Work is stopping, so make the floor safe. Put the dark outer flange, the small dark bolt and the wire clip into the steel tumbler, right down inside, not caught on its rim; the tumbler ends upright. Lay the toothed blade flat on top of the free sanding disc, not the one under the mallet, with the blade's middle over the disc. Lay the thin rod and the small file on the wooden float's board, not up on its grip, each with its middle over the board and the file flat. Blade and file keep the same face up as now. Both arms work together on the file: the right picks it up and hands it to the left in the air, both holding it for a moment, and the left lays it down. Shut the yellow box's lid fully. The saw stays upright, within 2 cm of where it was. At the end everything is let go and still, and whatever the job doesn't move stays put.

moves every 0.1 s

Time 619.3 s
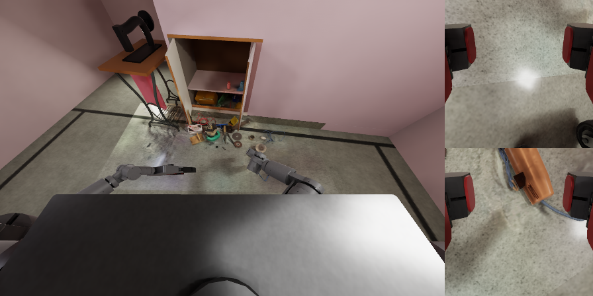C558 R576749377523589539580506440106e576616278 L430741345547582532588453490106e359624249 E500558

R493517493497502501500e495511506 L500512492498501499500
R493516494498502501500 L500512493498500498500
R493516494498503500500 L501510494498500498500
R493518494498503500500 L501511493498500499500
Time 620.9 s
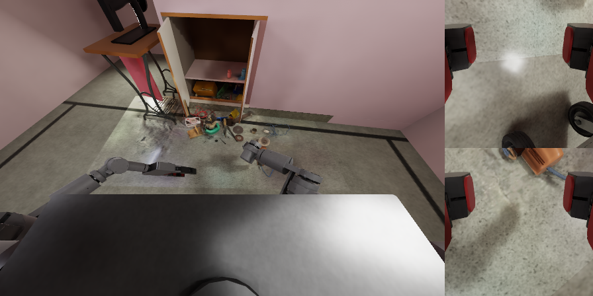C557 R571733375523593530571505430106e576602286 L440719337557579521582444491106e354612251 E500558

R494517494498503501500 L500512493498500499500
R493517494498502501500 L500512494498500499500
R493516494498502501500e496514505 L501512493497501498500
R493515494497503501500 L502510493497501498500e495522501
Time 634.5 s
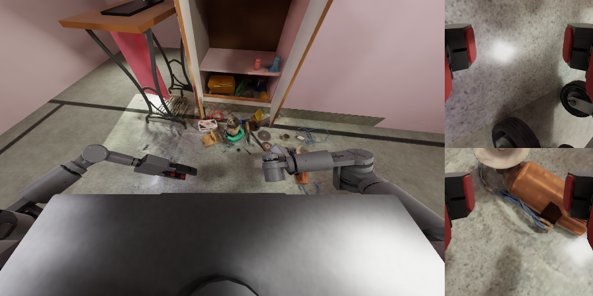C558 R623691346567567531541501409106e612596296 L444694321569573506573432494106e341607252 E500558

B515513500
B515513500
B515513500
B515513500
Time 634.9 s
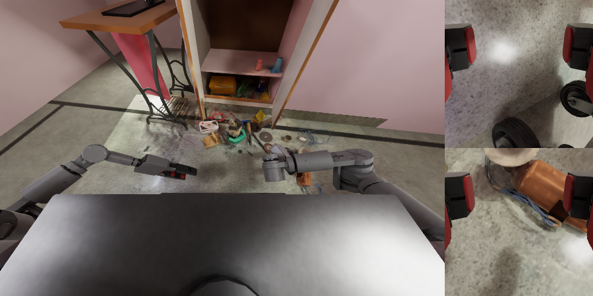C558 R623691349567567532542501409106e613596299 L444694323568573506573432495106e342608253 E500558

B515513500
B515514500
B515514500
B515514500
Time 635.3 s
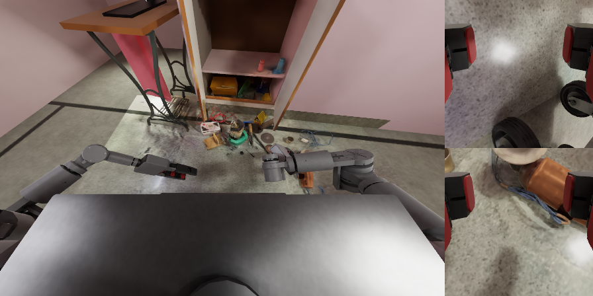C558 R621691345567567531541501409106e609596295 L441694321569573505573432494106e339607252 E500558

B516513500
B516513500
B515513500
B515513500
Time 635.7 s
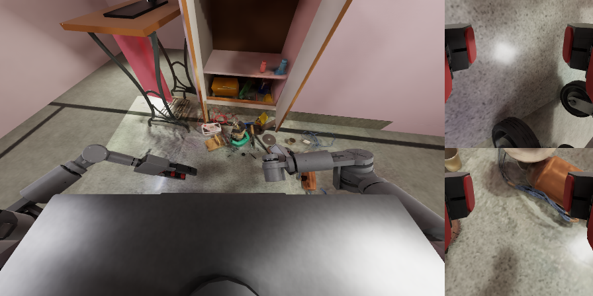C557 R624689350567567531541501409106e612594300 L444692325569573506573432494106e342605257 E500558

B515513500
B515513500
B515513500
B515514500
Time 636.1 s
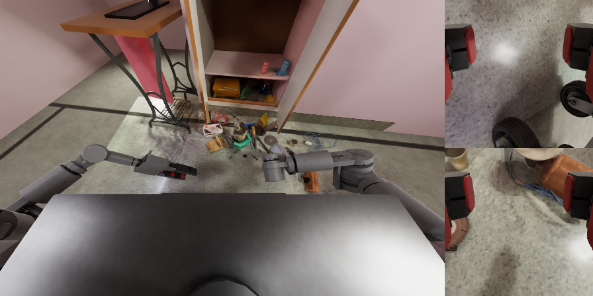C558 R628693347567567531542501409106e617598297 L449696321568573506573432494106e346609252 E500558

B515514500
B516514500
B516513500
B516513500
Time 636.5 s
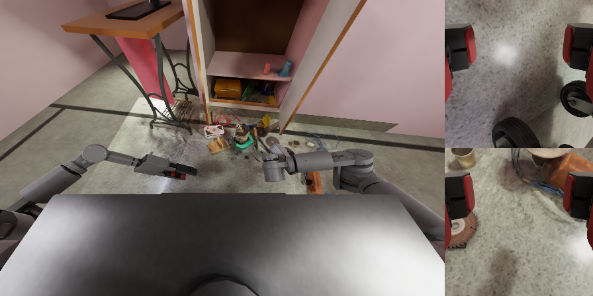C557 R620691351567567531541501409106e608596302 L440694327569573505573432494106e338608258 E500558

B515513500
B515513500
B515513500
B515513500
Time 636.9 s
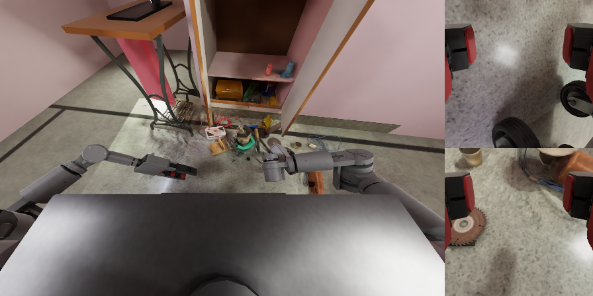C557 R624688349567567531542501409106e613593299 L445691323568573506573432494106e342604254 E500558

B515513500
B515514500
B515514500
B515514500
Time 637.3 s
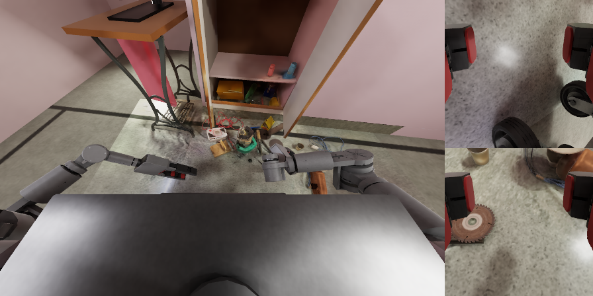C558 R622691346567567531541501409106e611596296 L443694321569573505573432494106e340607253 E500558

B516513500
B516513500
B516513500
B515513500
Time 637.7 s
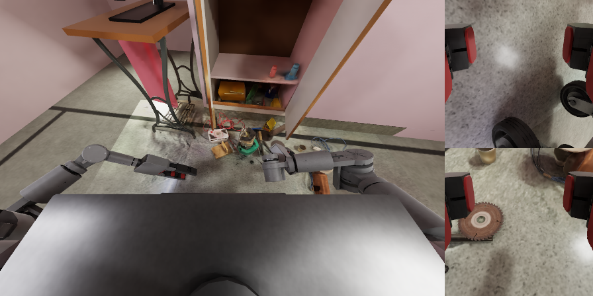C558 R621690351567567532542501409106e610595302 L442693326568573506573432494106e339606256 E500558

B515513500
B515513500
B515513500
B515514500
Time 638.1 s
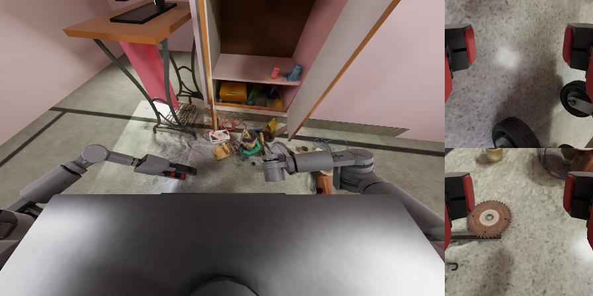C558 R626692349567567532542501409106e615597300 L447695323568573506573432495106e345608253 E500558

B515514500
B515514500
B516513500
B516513500
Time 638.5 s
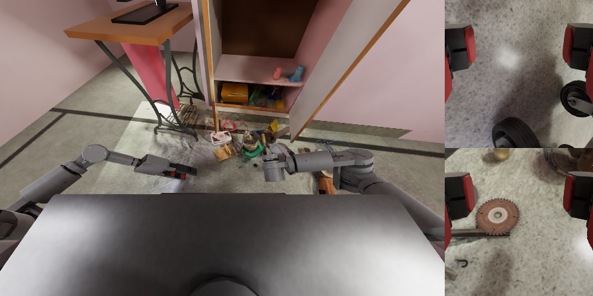C558 R624693345567567531541501409106e612598296 L444696320569573506573432494106e342609251 E500558

B516513500
B515513500
B515513500
B515513500
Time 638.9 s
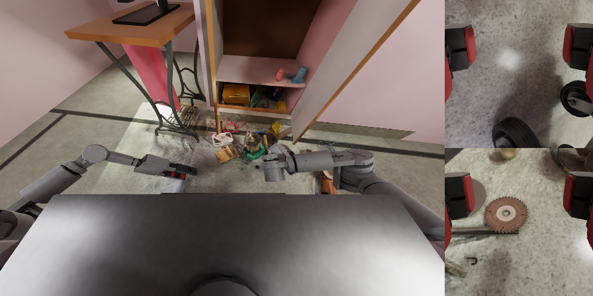C558 R620690343567567531541501409106e609595293 L441693319569573505573432494106e338606250 E500558

B515514500
B515514500
B515514500
B516513500
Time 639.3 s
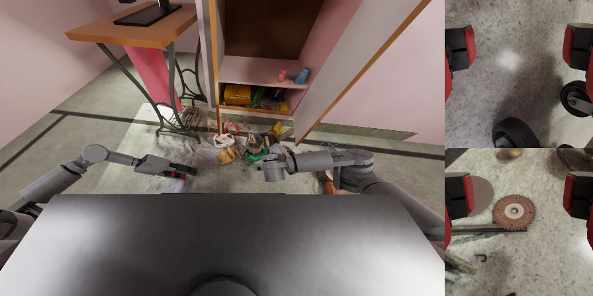C557 R621687351567567532542501409106e610592302 L442690325568573506573432495106e340603256 E500558

B516513500
B516513500
B512510500
B507507500
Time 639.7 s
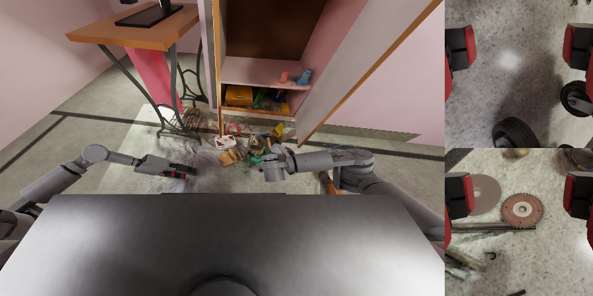C559 R626692344567567532542501409106e615597294 L446695317568573506573432495106e345608247 E500558

B504504500
hold
hold
hold
R508518501e504508494
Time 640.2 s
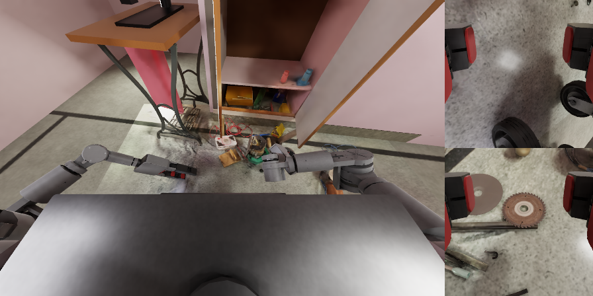C559 R626693344567567532542501409106e616598293 L447695317568573506573432495106e345608247 E500558

R530554502500501501500e514523480
R552575501e523532469
R551560497500499499500e520526472
R522525498e507511487
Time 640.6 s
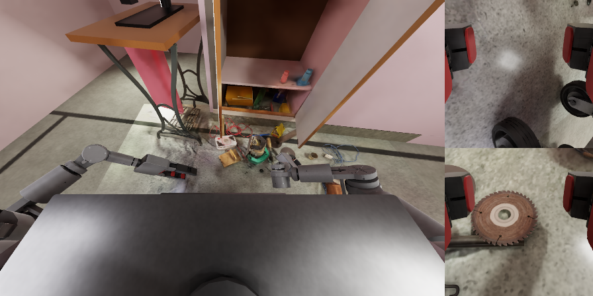C559 R644716343568567531541501409106e623607284 L447695317568573506573432495106e345608247 E500558

R505505499
hold
hold
hold
R498504503
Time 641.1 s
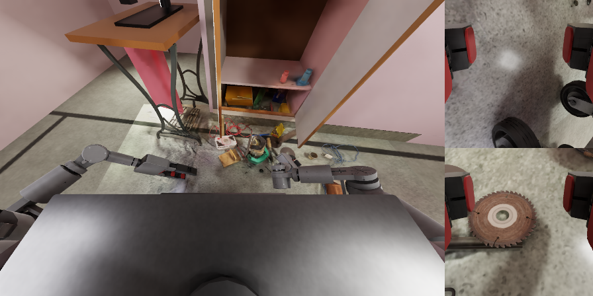C559 R644717344567567532542501409106e623607283 L447695317568573506573432495106e345608247 E500558

R496508505
R495509505
R496508504
R496508504
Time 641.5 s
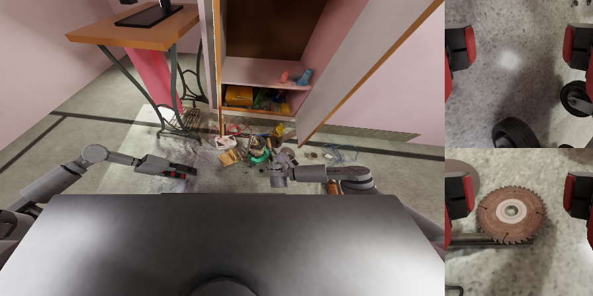C559 R642720346567567532542501409106e619608284 L447695317568573506573432495106e345608247 E500558

R496507504499500499500
R496506503
R497505503
R497505502
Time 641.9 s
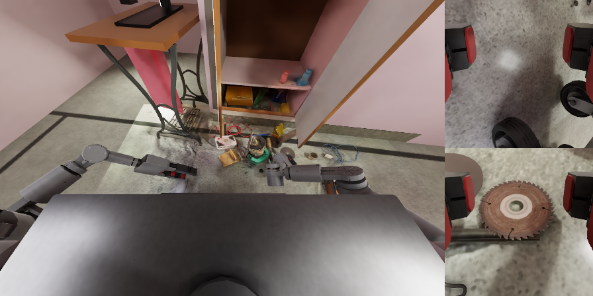C559 R641722348568566532542500409106e615609284 L447695317568573506573432495106e345608247 E500558

R498504502
R498504502
R498504502
R498504502
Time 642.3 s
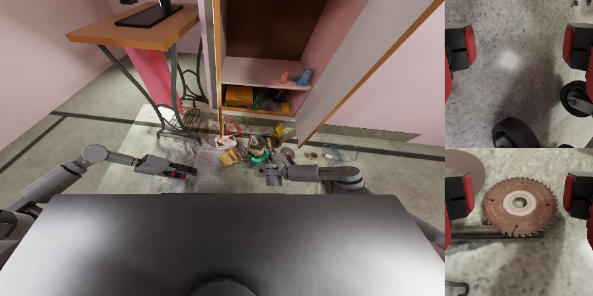C559 R640723349568566532542500409106e613610284 L447695317568573506573432495106e345608247 E500558

R498504502
R498502501
R499503500
R500504500
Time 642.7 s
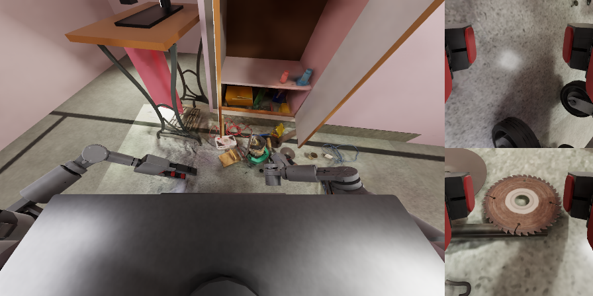C559 R640725349568566532542500409106e611610284 L447695317568573506573432495106e345608247 E500558

R500504500
R500505500
R500505500
R499504500
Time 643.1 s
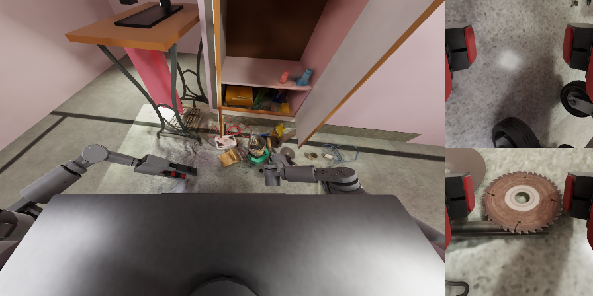C559 R640726349568566532542500409106e610611283 L447695317568573506573432495106e345608247 E500558

R499503500
hold
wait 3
R500501499
R500502500
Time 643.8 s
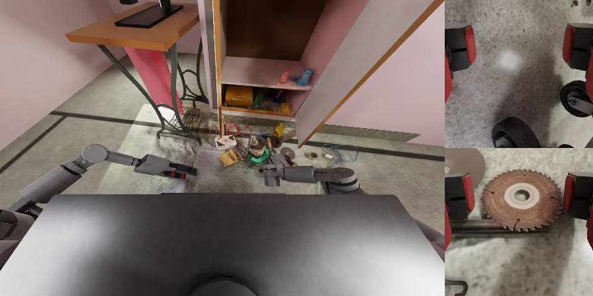C559 R640727349568566532542500409106e609611283 L447695317568573506573432495106e345608247 E500558

R500502500
R500502500
R500502500
R500502500
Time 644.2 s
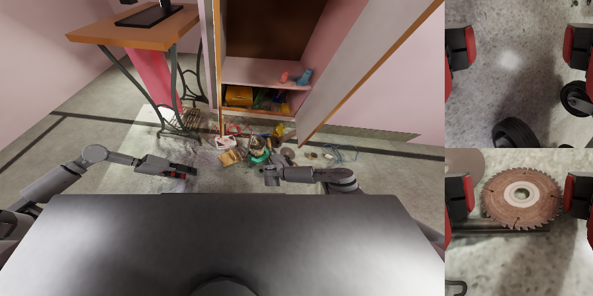C559 R640728349568566532542500409106e608611283 L447695317568573506573432495106e345608247 E500558

R500502500
R500502500
R500500500
R500500500
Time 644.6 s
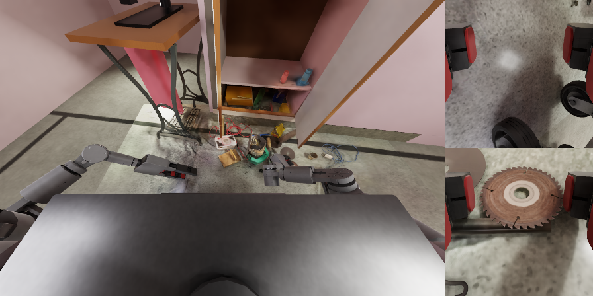C559 R640728350568566532542501409106e608612283 L447695317568573506573432495106e345608247 E500558

hold
R500500500
R499499499
R499498499
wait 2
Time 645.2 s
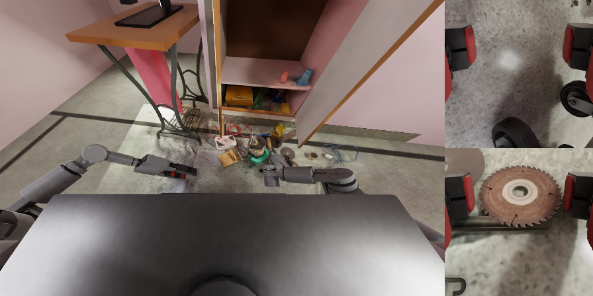C559 R639728349568566532542500409106e608612283 L447695317568573506573432495106e345608247 E500558

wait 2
R502499500
R504499501
R503500501
R503500501
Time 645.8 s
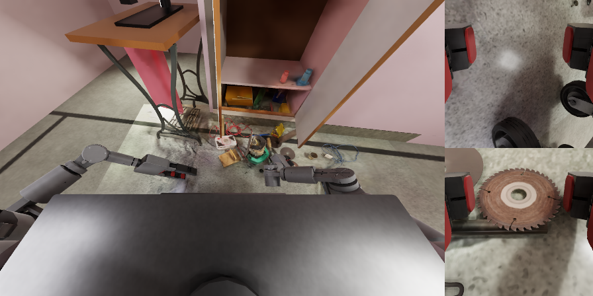C559 R641728349568566532542500409106e609611283 L447695317568573506573432495106e345608247 E500558

R504500501
R504500501
R503500501
R503500501
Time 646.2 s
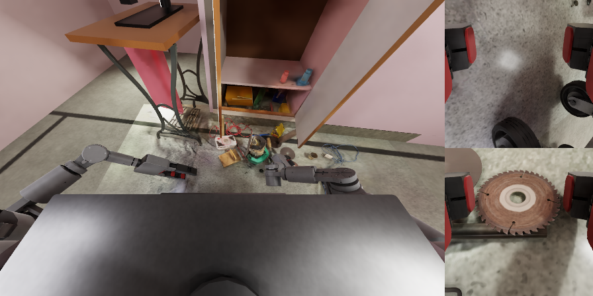C559 R642728349568566531542500409106e610611283 L447695317568573506573432495106e345608247 E500558

R503500501
R503500501
R504500501
R503500501
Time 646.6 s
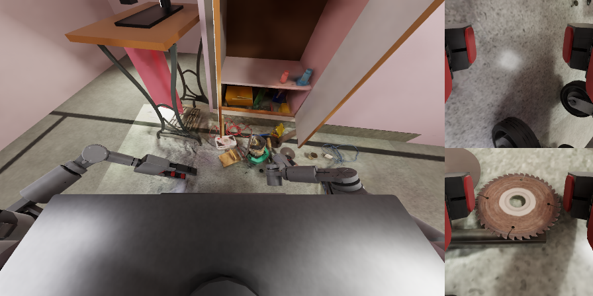C559 R643728350568566531542500409106e611611283 L447695317568573506573432495106e345608247 E500558

hold
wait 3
R500501500500500500495
R500500500500500500495
R500500500500500500489
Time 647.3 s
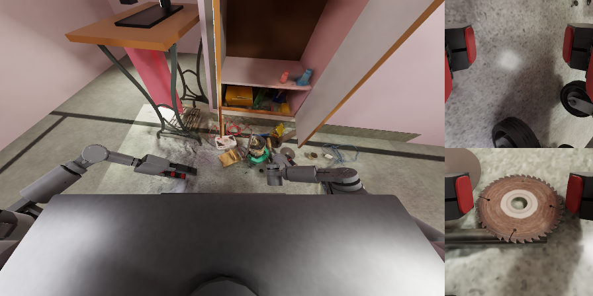C559 R643728350568567531542500409097e611611283 L447695317568573506573432495106e345608247 E500558

R500500500500500500489
R500500500500500500489
R500501500500500500489
R500501500500500500489
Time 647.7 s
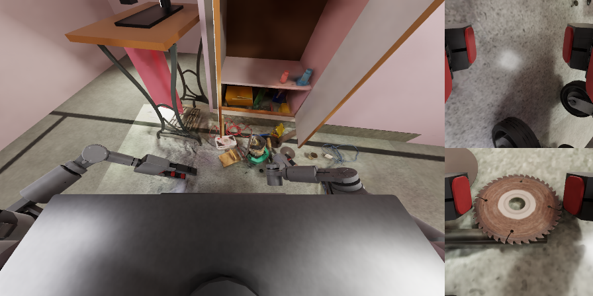C559 R643728350568567531542500409088e611611283 L447695317568573506573432495106e345608247 E500558

R500500500500500500495
R500500500500500500495
R500500500500500500495
R500500500500500500505
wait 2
R500500500
R500498500
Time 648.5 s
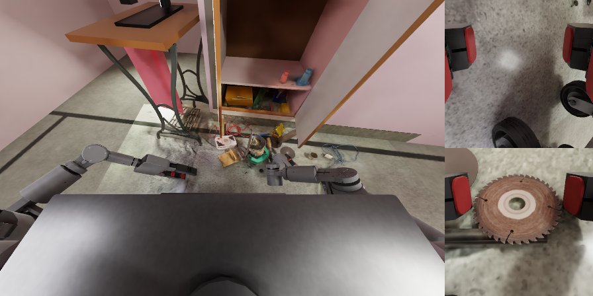C559 R643728350567567531542500409088e612611283 L447695317568573506573432495106e345608247 E500558

R500497500
R500496500
R501493500
R500492500
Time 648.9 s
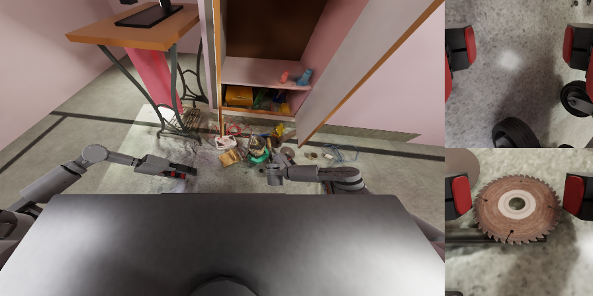C559 R643726350567567531543500409088e613610284 L447695317568573506573432495106e345608247 E500558

R501489500
R501486500
R502491501
R501498501
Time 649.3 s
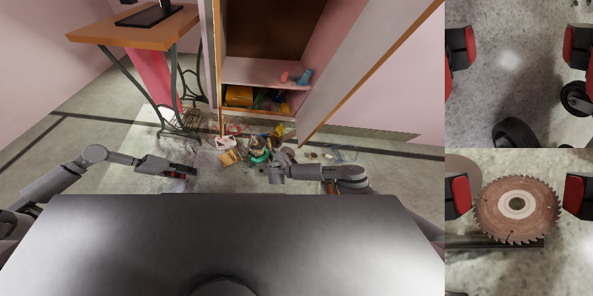C559 R643722350567567532542500409088e616608284 L447695317568573506573432495106e345608247 E500558

hold
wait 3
R499501501e503502498
R496505503501497502500e508506492
R493508507501493503500e516510484
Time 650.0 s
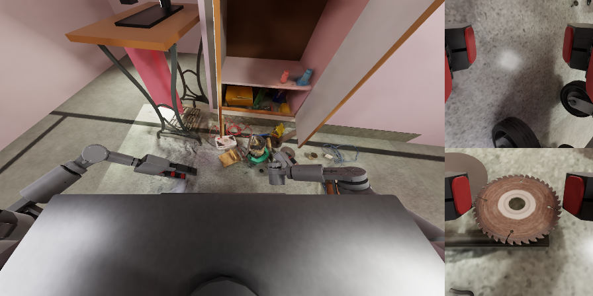C559 R642723351565567534545501411088e618610282 L447695317568573506573432495106e345608247 E500558

R494508510502491503500e519514478
R497503513503490502500e521515474
R502498514504491501500e521514472
R506493514505492500500e519511474
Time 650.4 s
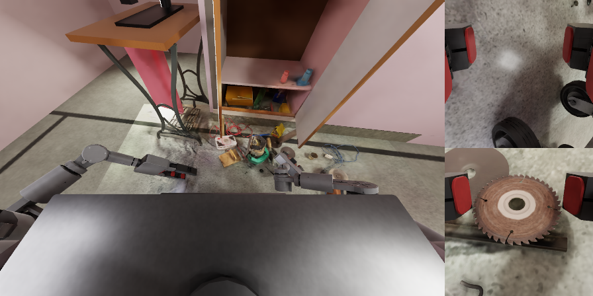C559 R640724357558567546557507418088e626615272 L447695317568573506573432495106e345608247 E500558

R508491511505494499500e516508478
R507493506503496499500e509505486
R502497502e503502495
hold
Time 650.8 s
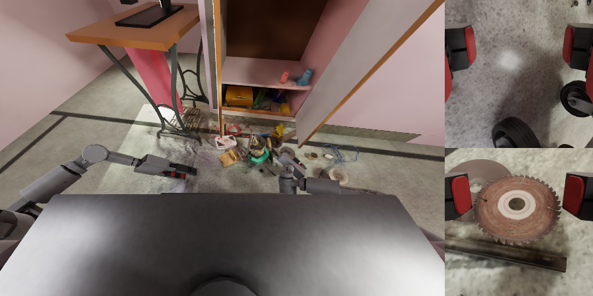C559 R643721359557565551561509421088e630617267 L447695317568573506573432495106e345608247 E500558

hold
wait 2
R502499506501499499500e501500500
R504496521503494499500e508498498
R505492537505487498500e519494494
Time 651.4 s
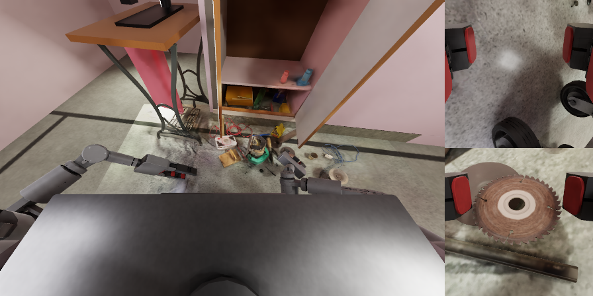C559 R643720365553563557566511426088e633616266 L447695317568573506573432495106e345608247 E500558

R505489545506481496500e527491491
R503489543505477495500e532489489
R496494534503474494500e533487487
R495502520500474493500e531486486
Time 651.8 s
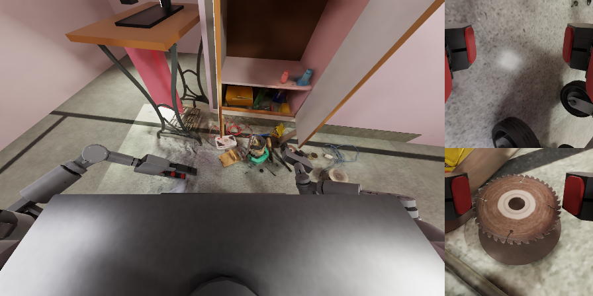C559 R643716381535556576588509453088e645612262 L447695317568573506573432495106e345608247 E500558

R491508507497477494500e526486488
R495510498496482494500e521488490
R497508496497489496500e513493494
R499504497499495498500e505497497
